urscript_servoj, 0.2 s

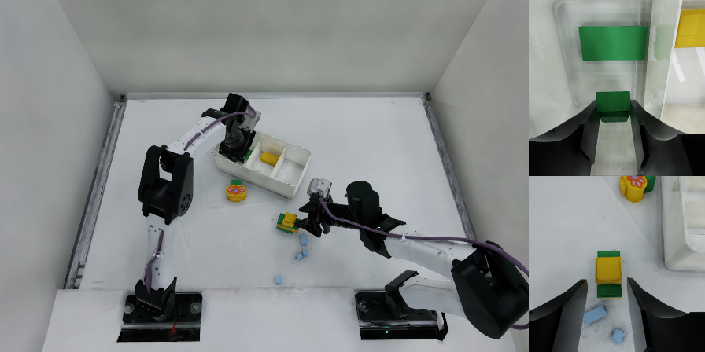R joints 33 68 21 22 -35 -15, 219 -60 104, 32 88 -36, 94 -35 0, 41. L joints -22 126 102 -44 1 3, 448 121 53, 34 -17 -92, -43 -90 1, 31. Camera -173 42 969, 52 -1 -86, -1 -100 0
servoj([0.5676, 1.1869, 0.3654, 0.3762, -0.6033, -0.2666]) # right
rq_move(146) # right
servoj([-0.3883, 2.2018, 1.7821, -0.7617, 0.0179, 0.0527]) # left
rq_move(170) # left

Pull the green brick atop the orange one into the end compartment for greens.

rq_move(147) # right
servoj([-0.3868, 2.2005, 1.7801, -0.7541, 0.0175, 0.0578]) # left
rq_move(255) # left
